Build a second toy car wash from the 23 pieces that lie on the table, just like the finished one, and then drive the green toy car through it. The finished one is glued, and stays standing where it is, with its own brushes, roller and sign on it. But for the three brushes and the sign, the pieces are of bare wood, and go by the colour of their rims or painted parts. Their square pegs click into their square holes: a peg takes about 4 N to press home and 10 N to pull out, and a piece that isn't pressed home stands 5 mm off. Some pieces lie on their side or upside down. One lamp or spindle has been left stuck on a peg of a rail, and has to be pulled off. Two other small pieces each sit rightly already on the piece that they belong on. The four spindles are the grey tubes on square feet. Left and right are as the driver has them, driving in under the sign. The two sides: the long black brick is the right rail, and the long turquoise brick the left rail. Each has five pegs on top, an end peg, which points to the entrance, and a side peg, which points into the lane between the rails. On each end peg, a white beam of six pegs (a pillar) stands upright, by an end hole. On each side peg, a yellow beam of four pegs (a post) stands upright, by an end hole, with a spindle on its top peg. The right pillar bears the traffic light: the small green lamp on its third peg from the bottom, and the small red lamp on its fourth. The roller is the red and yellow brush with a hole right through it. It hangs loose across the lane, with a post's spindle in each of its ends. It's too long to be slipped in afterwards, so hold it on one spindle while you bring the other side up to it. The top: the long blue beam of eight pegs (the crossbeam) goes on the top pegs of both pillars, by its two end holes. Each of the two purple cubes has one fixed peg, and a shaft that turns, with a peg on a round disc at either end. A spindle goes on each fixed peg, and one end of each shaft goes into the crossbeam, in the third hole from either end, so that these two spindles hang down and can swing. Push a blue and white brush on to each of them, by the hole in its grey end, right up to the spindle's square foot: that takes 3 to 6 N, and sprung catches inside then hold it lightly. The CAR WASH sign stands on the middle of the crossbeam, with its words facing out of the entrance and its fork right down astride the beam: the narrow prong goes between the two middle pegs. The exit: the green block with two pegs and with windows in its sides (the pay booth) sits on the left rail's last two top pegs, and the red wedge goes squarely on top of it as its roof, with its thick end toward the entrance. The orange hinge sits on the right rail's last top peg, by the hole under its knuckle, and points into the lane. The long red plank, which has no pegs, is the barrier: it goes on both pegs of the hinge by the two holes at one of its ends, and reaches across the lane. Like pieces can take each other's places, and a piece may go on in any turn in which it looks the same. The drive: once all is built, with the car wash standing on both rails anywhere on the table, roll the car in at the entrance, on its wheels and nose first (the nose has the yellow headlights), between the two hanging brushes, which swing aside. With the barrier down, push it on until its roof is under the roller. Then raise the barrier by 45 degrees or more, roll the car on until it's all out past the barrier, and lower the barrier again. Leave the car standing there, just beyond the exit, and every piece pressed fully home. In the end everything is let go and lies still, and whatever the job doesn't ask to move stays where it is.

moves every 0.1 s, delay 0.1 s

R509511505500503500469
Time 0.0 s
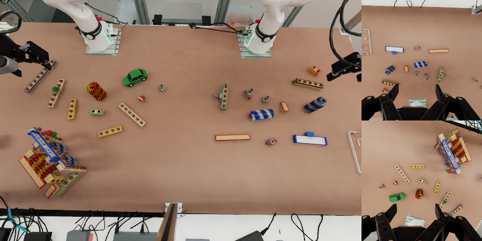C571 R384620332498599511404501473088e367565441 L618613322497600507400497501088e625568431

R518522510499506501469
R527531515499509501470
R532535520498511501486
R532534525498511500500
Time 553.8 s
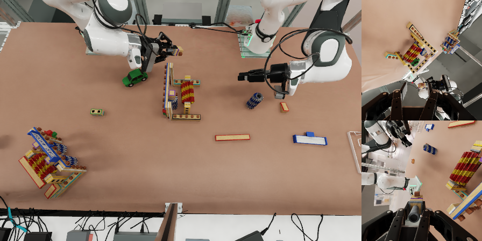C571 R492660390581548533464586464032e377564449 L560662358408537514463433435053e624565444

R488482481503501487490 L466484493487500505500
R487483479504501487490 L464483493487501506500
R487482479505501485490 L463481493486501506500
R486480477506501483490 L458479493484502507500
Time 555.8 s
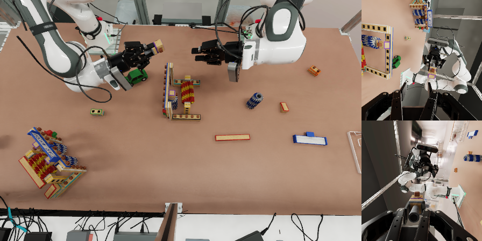C571 R474636371592484536519598495032e371570429 L509638368406529518469406490053e616564452

R514496484499501495490 L464478493489500508500
R511498486499501496490 L466482491491499507500
R508500486499501497490 L469486489492499507500
R506501487 L471488487493499507500
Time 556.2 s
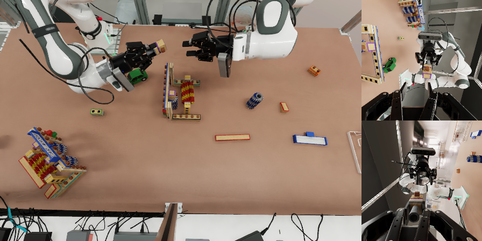C571 R476635371592482536521598496032e372571427 L501634371406528519471404500053e615564453

R505502487 L472489486494499507500
R505502487 L475491485495498507500
R505503488 L477493483497498507500
R504503490 L478496483498497506500
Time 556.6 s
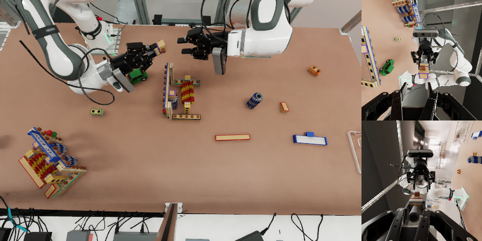C571 R477634369591481536522597495032e372572426 L497633372406528519472404505053e615564453

R502503494 L478497483499497506500
R500501497 L477497484500497506500
L476497485500497506500
R498498501 L479496484500497506500
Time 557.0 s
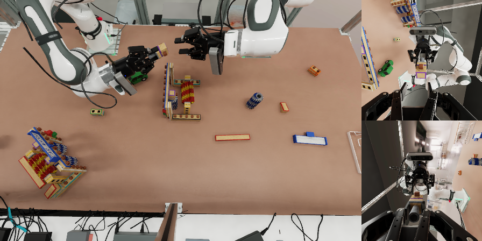C571 R478635367591480535523597495032e372573423 L494633372406528519473404505053e614564452

R498498501 L482495483499497506500
R498499502 L485495482499497506500
R499499503 L486494482499497506500
R499499503 L487494483500497505500
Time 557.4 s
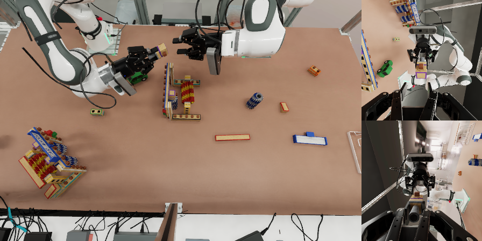C571 R478635366591480535524597495032e372573423 L493634372406528519473404506053e614564450

R499499503 L487494483500497505500
R499499503 L488496486500498504500
R499499503 L492499490500499503500
R499500503 L496500494
